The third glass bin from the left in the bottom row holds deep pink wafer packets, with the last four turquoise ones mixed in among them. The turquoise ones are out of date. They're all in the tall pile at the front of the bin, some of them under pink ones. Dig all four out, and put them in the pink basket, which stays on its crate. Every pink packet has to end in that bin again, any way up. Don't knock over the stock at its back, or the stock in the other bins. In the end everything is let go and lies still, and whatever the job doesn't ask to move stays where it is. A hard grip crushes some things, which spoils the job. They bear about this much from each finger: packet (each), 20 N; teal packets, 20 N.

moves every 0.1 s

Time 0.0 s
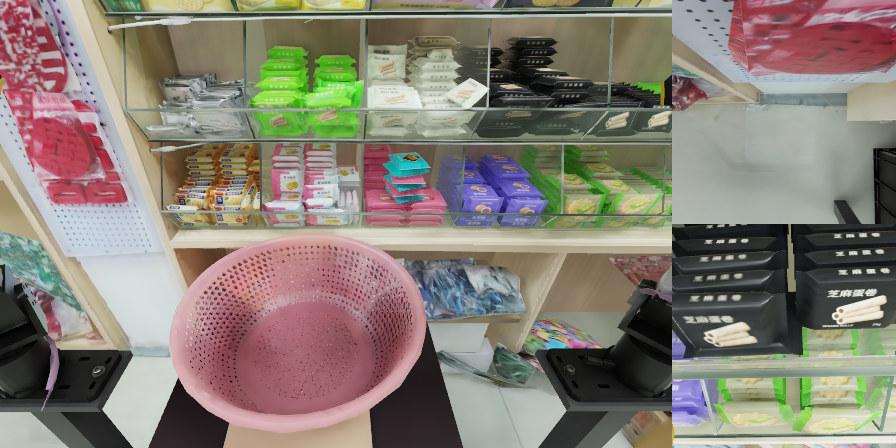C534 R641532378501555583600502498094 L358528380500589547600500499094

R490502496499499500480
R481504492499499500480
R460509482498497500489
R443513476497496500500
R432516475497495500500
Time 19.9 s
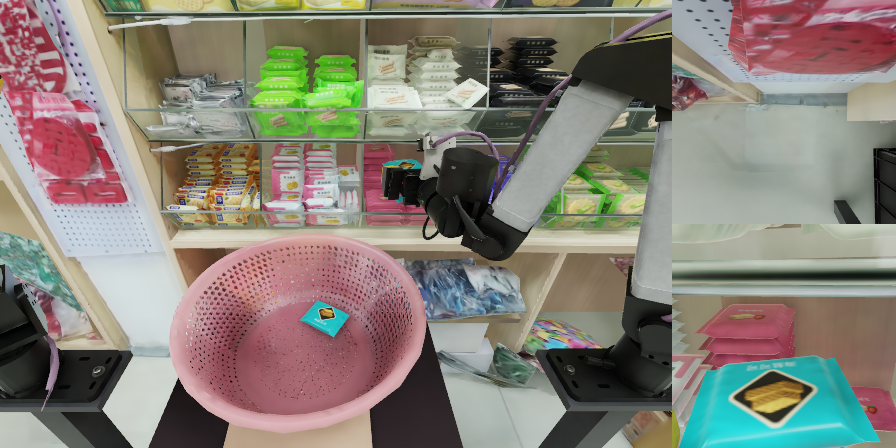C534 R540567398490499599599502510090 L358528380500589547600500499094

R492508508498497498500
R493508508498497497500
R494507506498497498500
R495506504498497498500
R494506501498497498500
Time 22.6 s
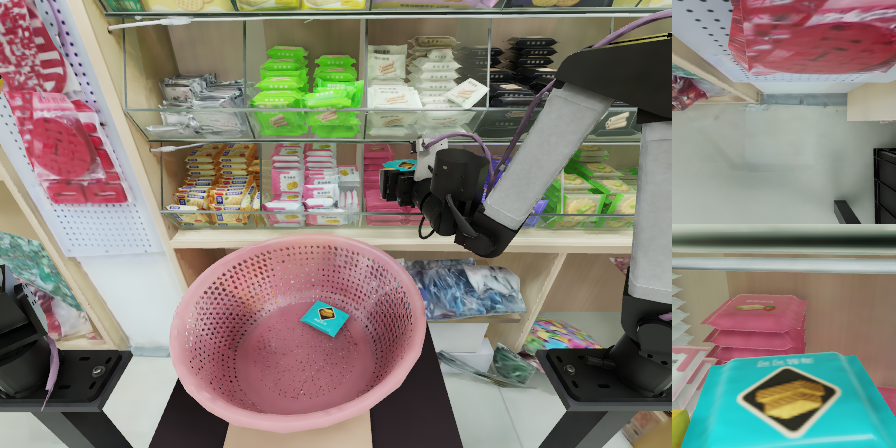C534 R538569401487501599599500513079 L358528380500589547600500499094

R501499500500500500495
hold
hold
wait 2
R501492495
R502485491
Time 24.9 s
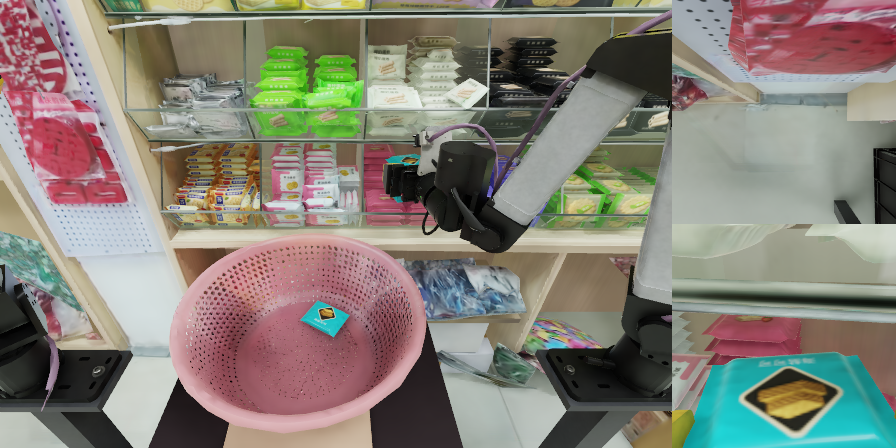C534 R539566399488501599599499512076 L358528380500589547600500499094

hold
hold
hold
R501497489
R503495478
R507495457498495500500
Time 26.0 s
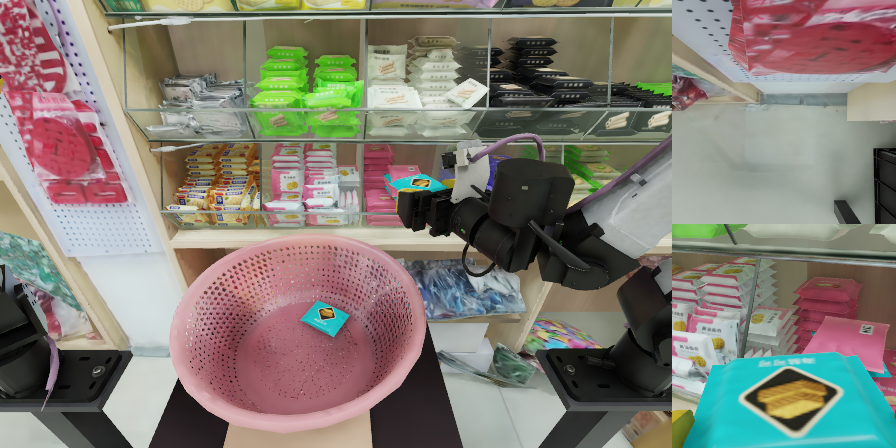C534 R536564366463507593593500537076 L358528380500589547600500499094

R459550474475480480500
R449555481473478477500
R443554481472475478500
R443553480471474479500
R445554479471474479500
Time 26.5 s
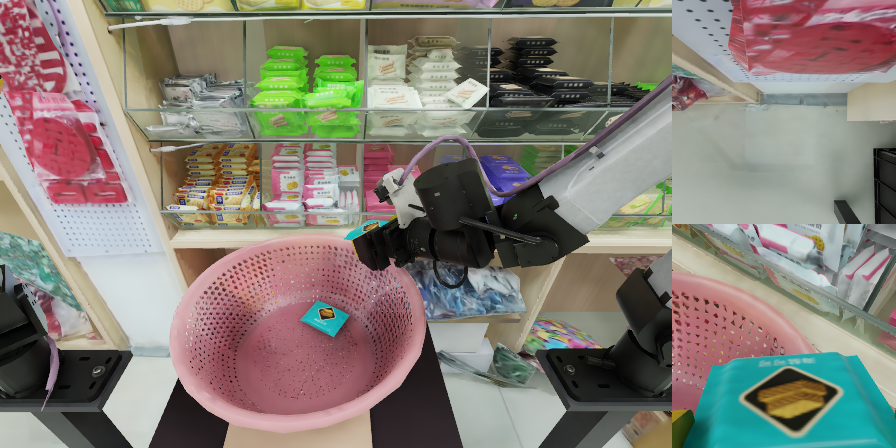C534 R515582359446544572577491563076 L358528380500589547600500499094

R445554479470475480500
R452557484472479481500
R458559487474482481500
R473555492479488483500
R484549497484493486500
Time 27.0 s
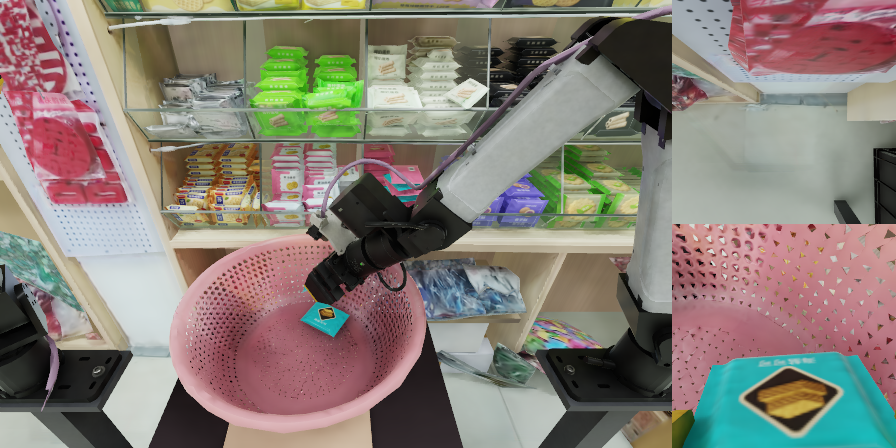C534 R496603355447573543560497580076 L358528380500589547600500499094

R494538499489496490500
R497531501492498493500
R499522501495499496500
R498517502497499498500
R498511503
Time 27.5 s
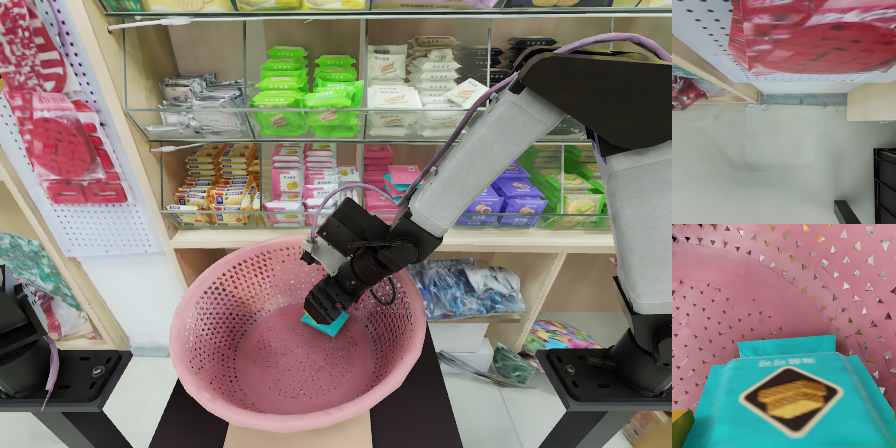C534 R496616354453581536558498581076 L358528380500589547600500499094

R496508504
R496503504
R497500504
R497498504
R498499503
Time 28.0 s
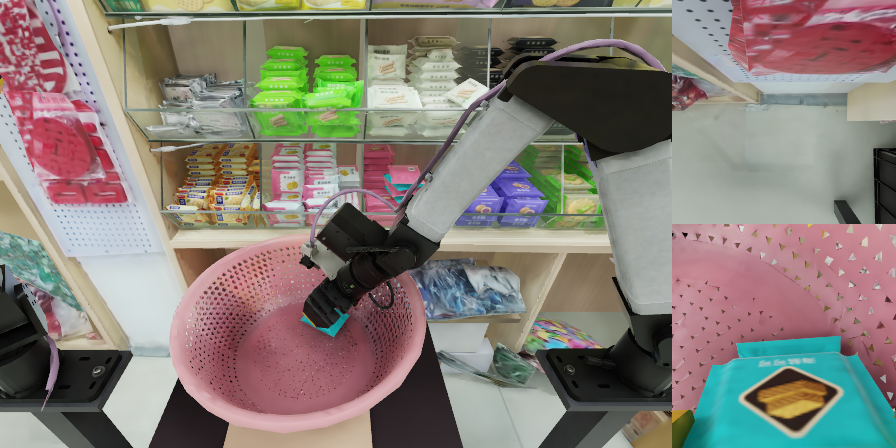C534 R496617355452580536558498582076 L358528380500589547600500499094

R499499503
R499499503
R499499503
R499499502
hold
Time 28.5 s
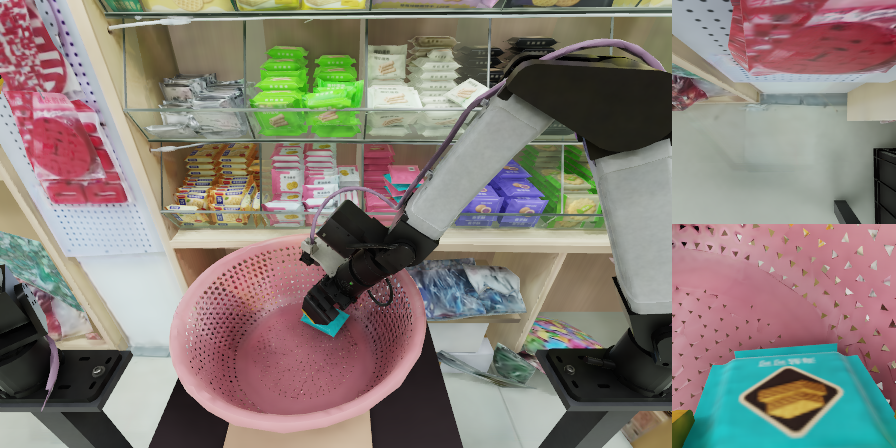C534 R495617356451580535558499581076 L358528380500589547600500499094

hold
R501502499
R501502499
R501502499
hold
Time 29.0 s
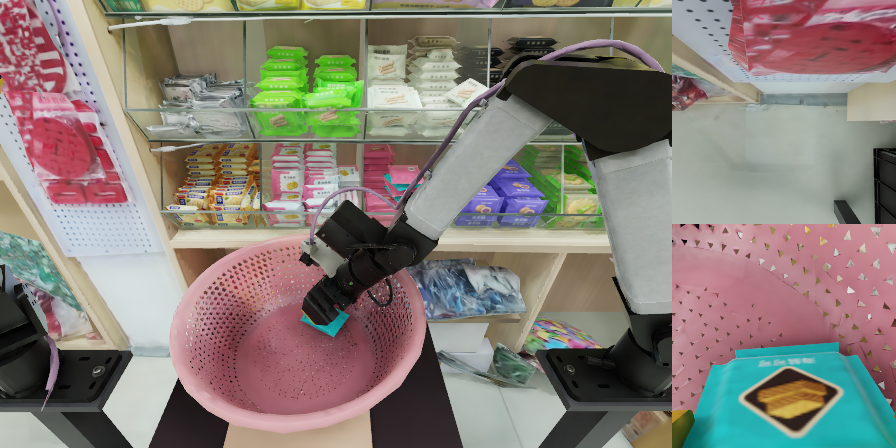C534 R495617356452580535558499582076 L358528380500589547600500499094

hold
hold
hold
R500500500500500500515
R500500500500500500515
R500500500500500500509
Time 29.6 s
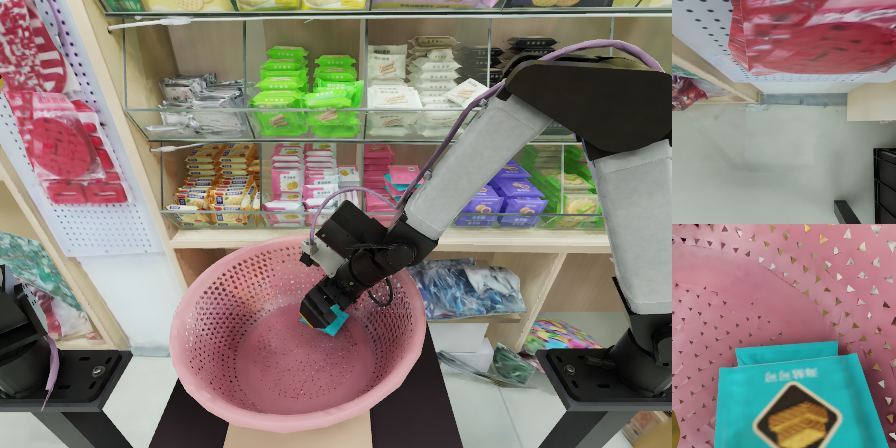C534 R495617355452580535558499582090 L358528380500589547600500499094

hold
hold
hold
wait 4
R502489499502502504495
R504478498505503507495
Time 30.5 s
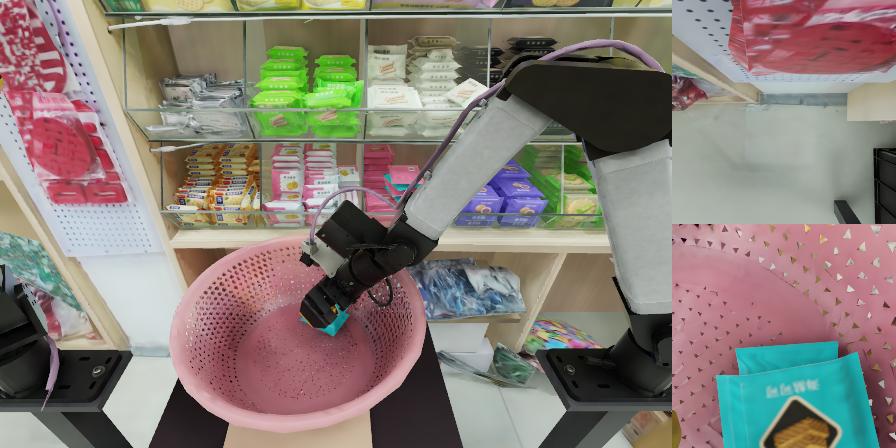C534 R496617355452580535558499581087 L358528380500589547600500499094

R510456497511507515495
R513433498517510522495
R519419505523517527495
R525416515526523528495
R540427526526530525500
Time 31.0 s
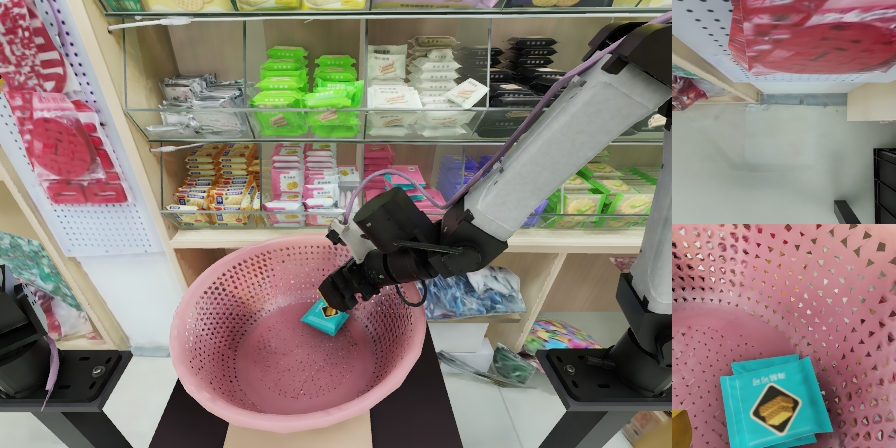C534 R504598354444560556568495573080 L358528380500589547600500499094

R552438532524535521500
R560444535523538519500
R563446534523539519500
R562449533523538518500
R562451533522537517500
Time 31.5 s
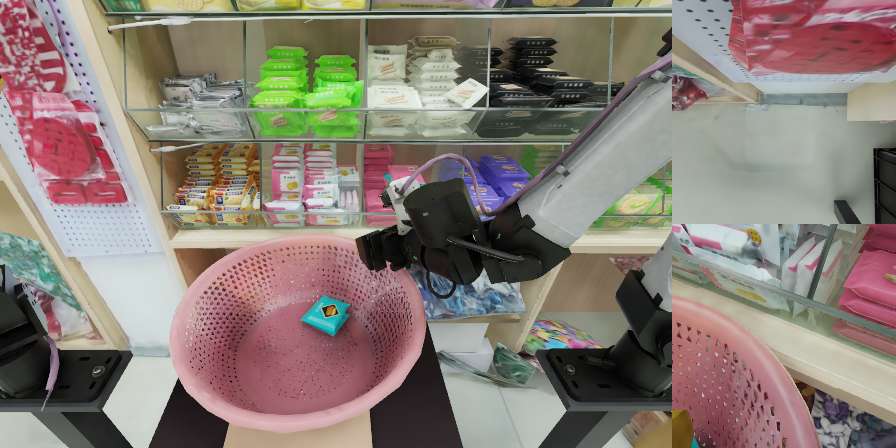C534 R523582366465532588591491540079 L358528380500589547600500499094

R553458533518533515500
R546463533515531513500
R533472530511525509500
R522480528508521506500
R512487525505516504500
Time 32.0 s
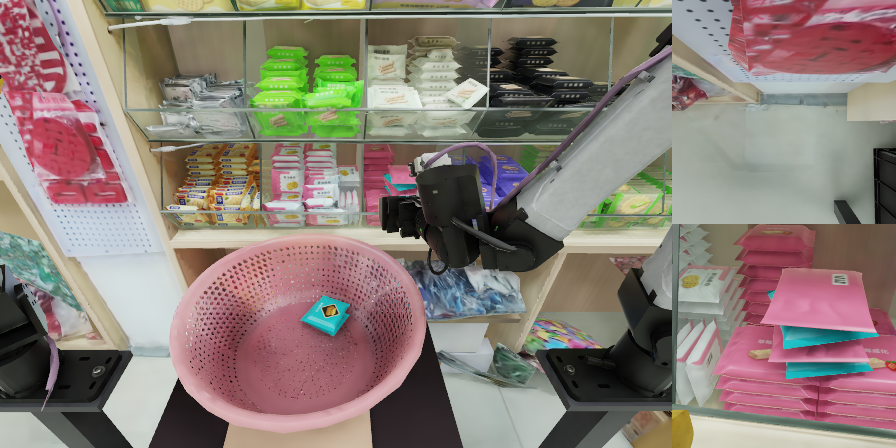C534 R535573379493517598600497508079 L358528380500589547600500499094

R508490521504513503500
R508492515503510503500
R507494512502509503500
R506495508502506502500
R506496504502505502500
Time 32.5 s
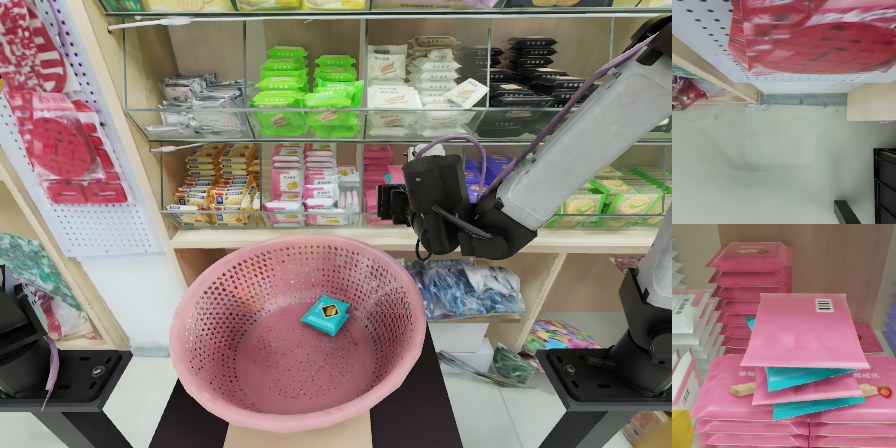C534 R536572384501515599600498500079 L358528380500589547600500499094

R506497501501504502500
R506496501501504502500
R506496501501503502500
R506496501502503502500
R505496501501503502500
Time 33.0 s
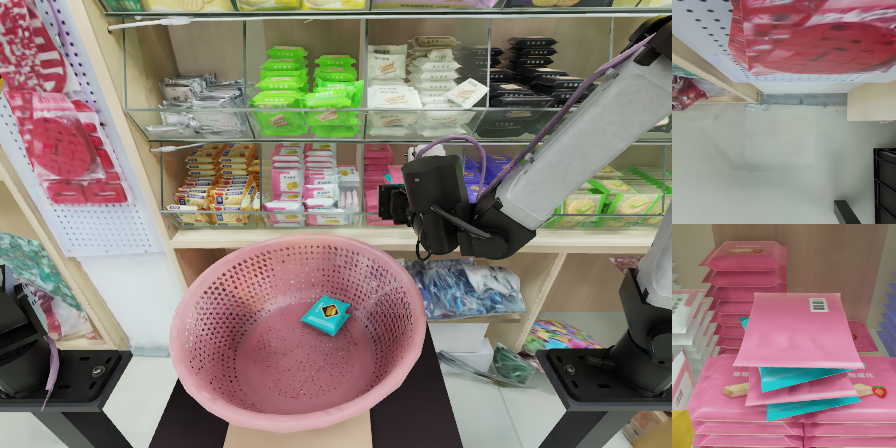C534 R537572384502515599600497498079 L358528380500589547600500499094

R504496500501502502500
R502497500
R501497500
R501498500
R500498500
R500498500
R500498499
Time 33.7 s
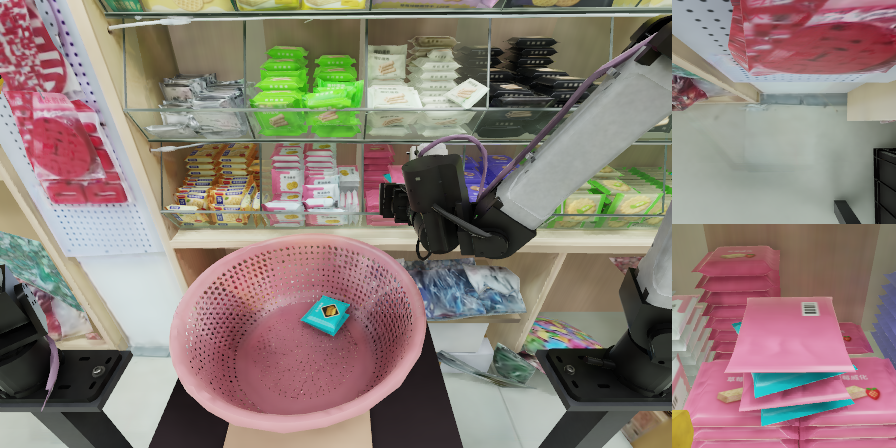C534 R537572385504514599600499496079 L358528380500589547600500499094

hold
hold
hold
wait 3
R500503512
R500503522500501500500
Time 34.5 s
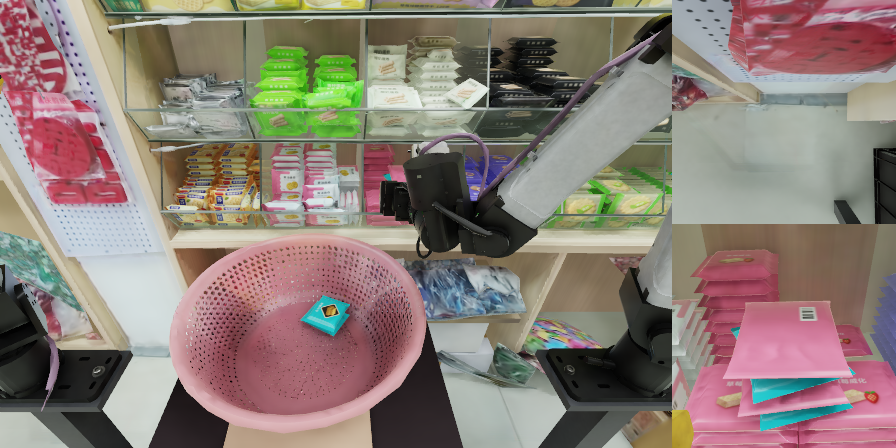C534 R538571386505514599600500495079 L358528380500589547600500499094

R499504529
R493504527
R489503519500496499500
R489502515500496499500
R489503514500496499500
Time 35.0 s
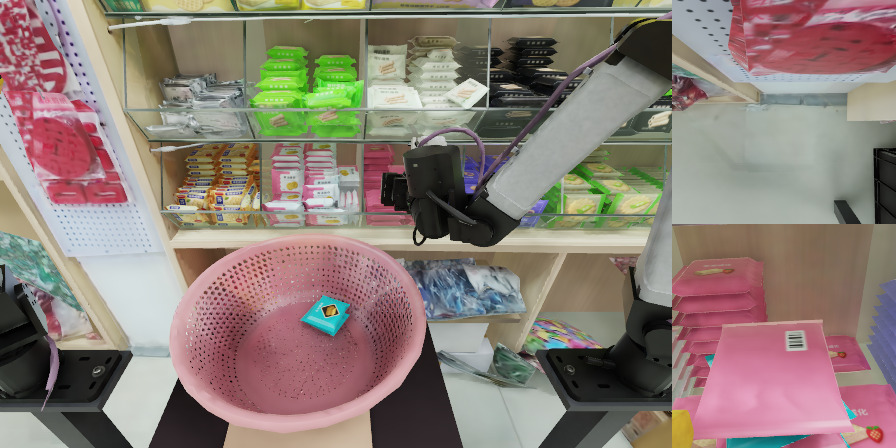C534 R540572394508514599600501492079 L358528380500589547600500499094

R491504514500497499500
R492504514500497498500
R492504513500497498500
R492503513500497499500
R492503512500496499500
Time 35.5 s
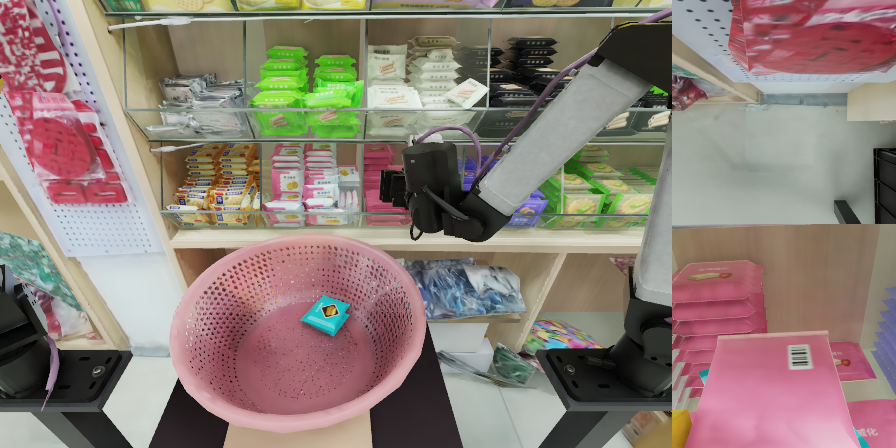C534 R540572398508514599600500492079 L358528380500589547600500499094

R492504510500496499500
R492503507500497499500
R491503505500497499500
R491503504500497499500
R492503504500497498500
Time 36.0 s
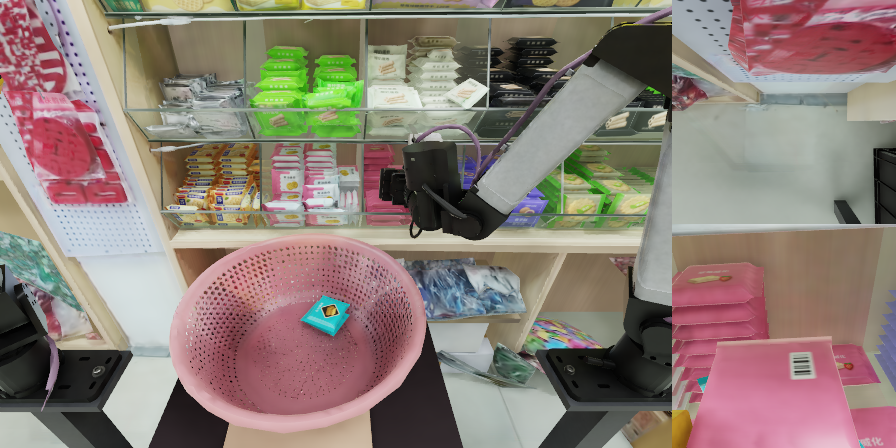C534 R539572399507514599600501493079 L358528380500589547600500499094

R492503504500497498500
R494503503
R496501502
R498500501
hold
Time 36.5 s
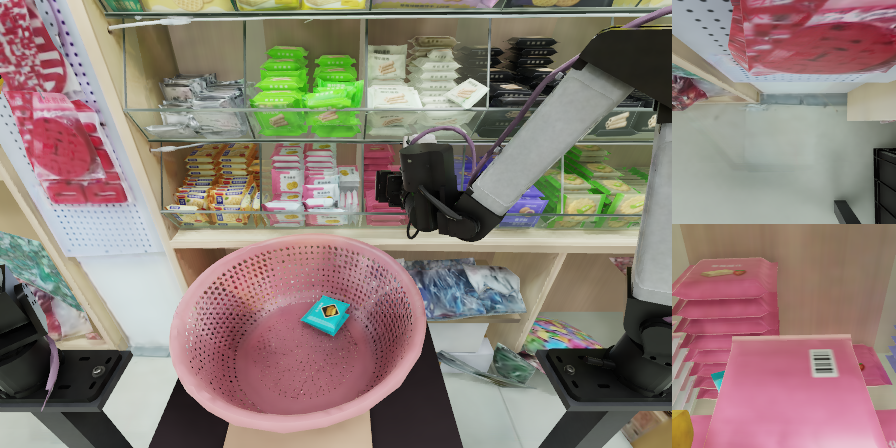C534 R537573400505514599600499495079 L358528380500589547600500499094

hold
hold
hold
R501500500500500500495
R501500500500500500495
R501500500500500500495
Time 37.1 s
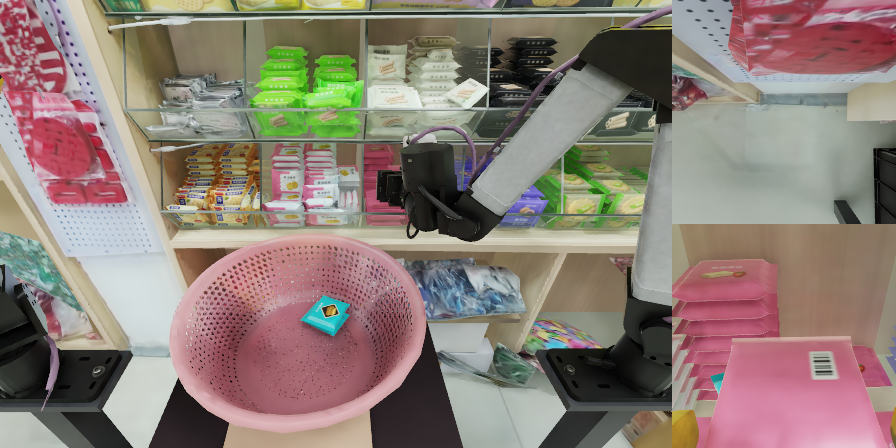C534 R538573400505514599600499495074 L358528380500589547600500499094

R500500500500500500495
R500500499500500500495
R500500499500500500495
R500500499500500500495
R500500500500500500495
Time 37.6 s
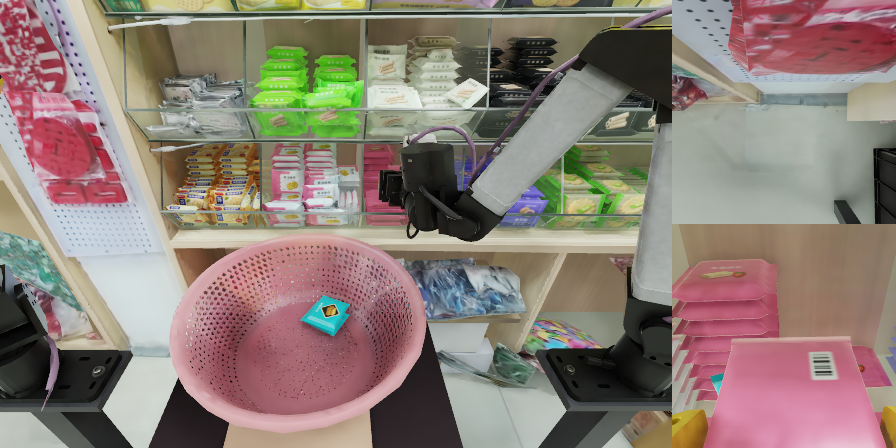C534 R538573400505514599600499495066 L358528380500589547600500499094

R500500499500500500495
R500500499500500500495
R500500500500500500495
R501500500500500500495
R500500500500500500495
